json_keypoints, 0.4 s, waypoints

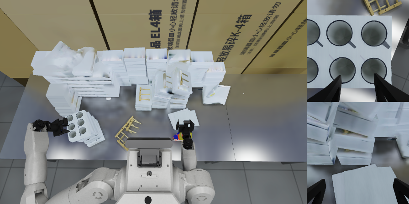R 442 -249 238, 93 0 -37, 0 -100 1, 89. L 341 601 360, 18 -40 -90, -92 -39 -1, 46. Camera 31 -24 1501, 41 1 -91, 1 -100 -1
{"right": {"points": [330.4, -248.7, 282.6, 441.6, -194.5, 237.3, 441.8, -303.5, 238.6]}, "left": {"points": [319.9, 649.4, 467.5, 310.7, 588.4, 359.4, 371.2, 614.0, 359.8]}}

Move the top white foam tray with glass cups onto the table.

{"left": {"points": [318.3, 656.7, 460.7, 307.0, 598.4, 351.2, 368.7, 623.9, 351.6]}}
